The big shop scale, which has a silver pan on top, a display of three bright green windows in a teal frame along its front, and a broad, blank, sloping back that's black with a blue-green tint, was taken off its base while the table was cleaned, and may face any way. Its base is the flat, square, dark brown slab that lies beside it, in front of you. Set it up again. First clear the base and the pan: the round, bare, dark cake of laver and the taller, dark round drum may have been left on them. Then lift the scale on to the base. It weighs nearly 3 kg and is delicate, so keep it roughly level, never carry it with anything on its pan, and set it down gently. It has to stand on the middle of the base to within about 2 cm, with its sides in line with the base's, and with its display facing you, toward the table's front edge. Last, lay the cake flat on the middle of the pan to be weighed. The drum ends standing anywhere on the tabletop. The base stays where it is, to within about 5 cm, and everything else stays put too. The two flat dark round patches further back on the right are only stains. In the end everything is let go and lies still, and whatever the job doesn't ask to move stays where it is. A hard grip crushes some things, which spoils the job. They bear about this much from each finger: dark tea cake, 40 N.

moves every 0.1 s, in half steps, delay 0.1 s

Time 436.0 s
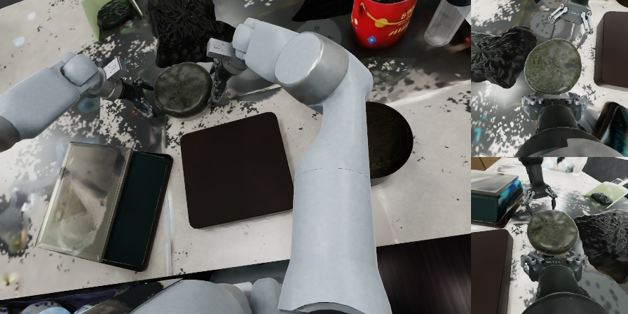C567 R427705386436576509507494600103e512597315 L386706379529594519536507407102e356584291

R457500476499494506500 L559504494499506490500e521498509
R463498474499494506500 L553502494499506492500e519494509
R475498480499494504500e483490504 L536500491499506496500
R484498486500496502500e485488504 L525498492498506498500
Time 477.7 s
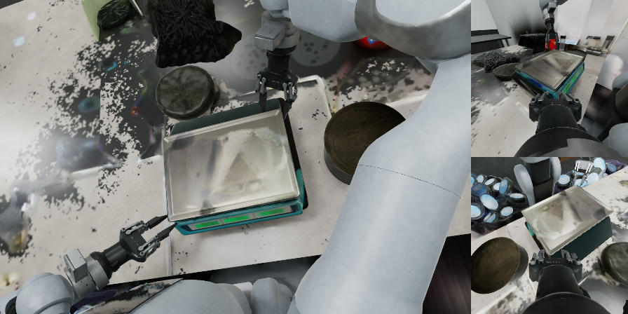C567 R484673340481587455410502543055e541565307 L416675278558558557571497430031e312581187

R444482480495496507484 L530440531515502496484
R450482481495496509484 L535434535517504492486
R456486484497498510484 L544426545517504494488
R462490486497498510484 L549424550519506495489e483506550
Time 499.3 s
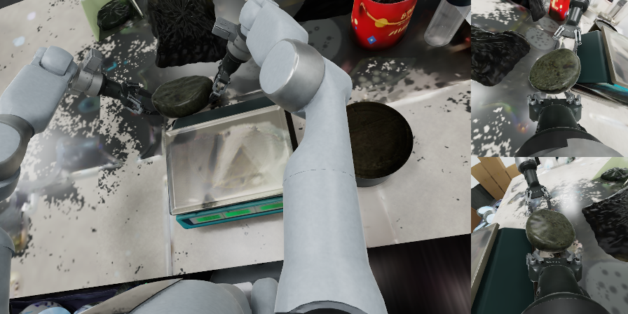C567 R432697377435574483509530595082e505599315 L389695371555583498538474411080e362595292

R475494488 L527498496499502496495
R475496488 L527498496499502496495
R475496488 L527498496499502496507
R475496488 L527498496
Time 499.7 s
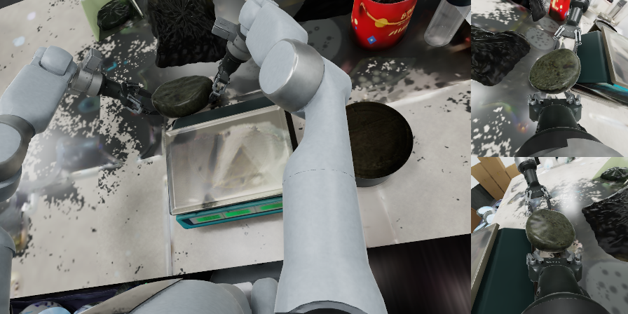C567 R432697377435574483509530595081e505599315 L389695371555583498538473411079e362595292

R475496488 L527498496
R475496488 L527498496
R475496488 L527496496
R470492486499496506500 L535496497499504494500
R462490482499496508500 L543494496499504492500
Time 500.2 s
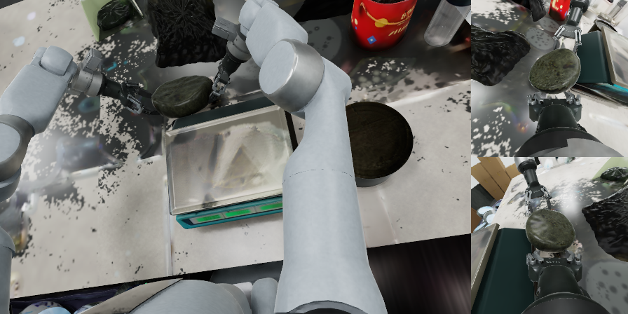C567 R432697377435574483509530595081e505599315 L389695371555583498538473411079e362595292

R456486482499496510500 L549492497499504490500e506498503
R451484479497496510500 L555490496499504490500
R450478481501496510500 L557484498503504490500
R450470483503496510500 L557478500506504489500
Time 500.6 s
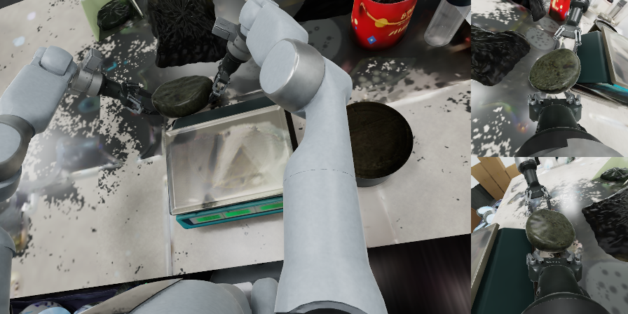C567 R432697377435574484510529595081e506599315 L389695371555584499538474411079e361594292

R448460480505494511500 L557470496508506489500
R448456480508494511500 L555468498510506489500
R449448478510494512500 L557462496512506490500
R449444474512492512500 L557458494514506490500
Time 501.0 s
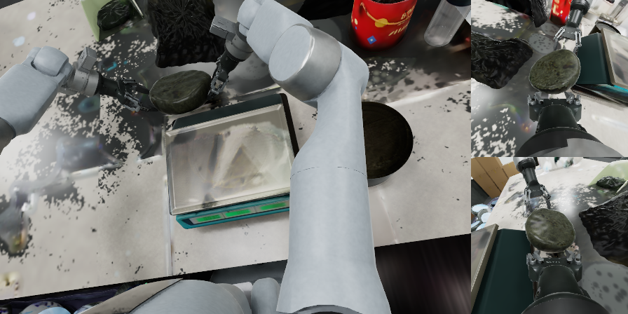C567 R432695379435575489510523597081e510593316 L388692373555583505539479410079e356587290

R447438472514492512500 L558452492518508490500
R450436470517492510500 L560450491520508491500
R453434465519490511500 L561448485521508493500e445456460
R453434461521490511500 L563446483523508493500e444462455
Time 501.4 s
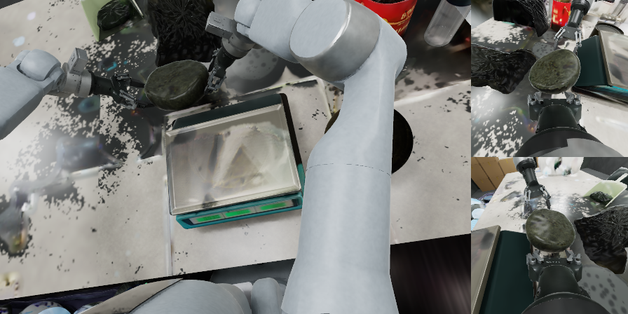C567 R431685381434575501510508599082e520581315 L388684374554582517539494408079e345575284

R460436458521490511500 L572440480524508489500
R464438456521492509500 L572438478526510490500
R472434445521492509500e539438479 L578432467526510490500
R477428434521490509500 L581428455523510491500
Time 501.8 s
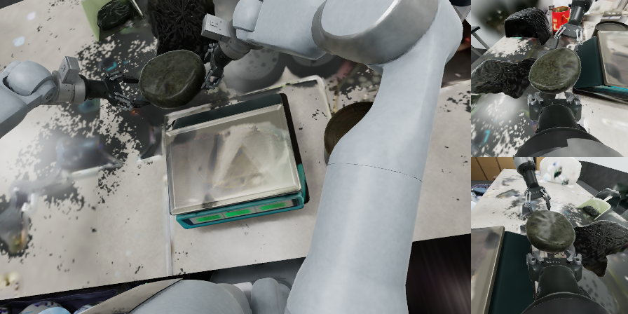C567 R432677380434574513510492599082e529571312 L389677374553579530539509409079e335569275

R487430421513490508500 L589430440515510492500
R493434412505490509500 L591434428509512491500
R495444408501490508500 L592440426505512493500e468488453
R495450408501490506500 L590446424503510492500e472494458
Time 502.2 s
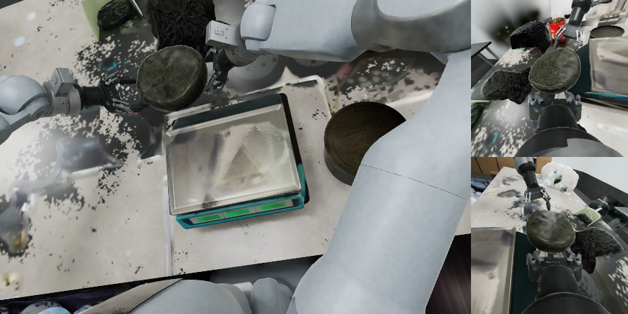C567 R438664371433571522510480597082e542559305 L395666365553575540540520410079e326562263

R488464430499490506500 L583454443503512490500
R490468428499490506500 L581460443503512492500
R498468417499490506500 L585460429503512492500
R491472424497490506500e539496471 L578466437503512492500
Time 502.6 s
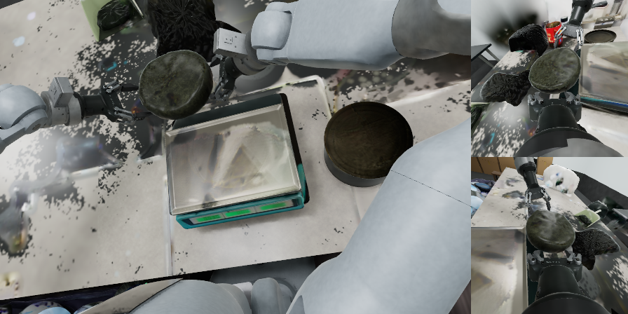C567 R443660363433571523510478597082e550554299 L400661357553574541540521411079e322561256

R491480422497490506500e539502471 L578472437501510494500
R496478415499490508500 L579476427501510494500
R491480424499490508500 L574476436501512492500e487514480
R493484422497490506500 L574480434501510492500e486520482
